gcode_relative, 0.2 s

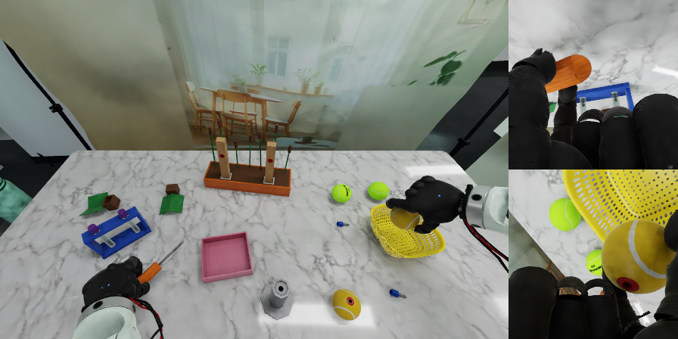R 458 -413 125, -1 -1 -100, -87 -50 1, 60, tips -15 -103 204, -9 -179 195, -10 -130 105, 7 -131 92, 23 -123 99. L 318 257 58, 28 -20 -94, 60 80 1, 18, tips -18 129 205, -28 162 189, -21 130 100, -12 126 85, 11 123 92. Camera 170 -11 611, 68 0 -74, 0 -100 0

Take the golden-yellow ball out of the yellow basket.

T1 G91 G1 X-3.0 Y29.4 Z-0.8 A0.2 B0.6 C0.1 S16.8
T2 G91 G1 X-15.5 Y5.1 Z-9.4 A-0.1 B-0.3 C4.5 S0.4
